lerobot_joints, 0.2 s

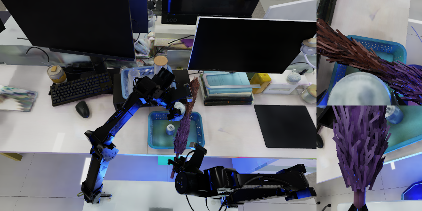R joints 93 64 66 -61 42 103, 113 -49 221, 63 41 -66, -17 -76 -63, 3. L joints -40 119 136 -76 22 33, 327 -62 254, 9 -60 -80, -99 -17 1, 68. Camera -88 29 953, 52 0 -85, 2 -100 2
{"right_j1.pos": 93.5, "right_j2.pos": 64.0, "right_j3.pos": 66.3, "right_j4.pos": -60.7, "right_j5.pos": 41.8, "right_j6.pos": 103.0, "right_grip.pos": 3, "left_j1.pos": -40.3, "left_j2.pos": 118.8, "left_j3.pos": 136.2, "left_j4.pos": -75.9, "left_j5.pos": 22.3, "left_j6.pos": 33.4, "left_grip.pos": 78}

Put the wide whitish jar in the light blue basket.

{"right_j1.pos": 102.9, "right_j2.pos": 68.7, "right_j3.pos": 69.5, "right_j4.pos": -67.5, "right_j5.pos": 45.6, "right_j6.pos": 114.9, "right_grip.pos": 0, "left_j1.pos": -40.4, "left_j2.pos": 118.6, "left_j3.pos": 135.8, "left_j4.pos": -75.4, "left_j5.pos": 22.7, "left_j6.pos": 33.6, "left_grip.pos": 31}
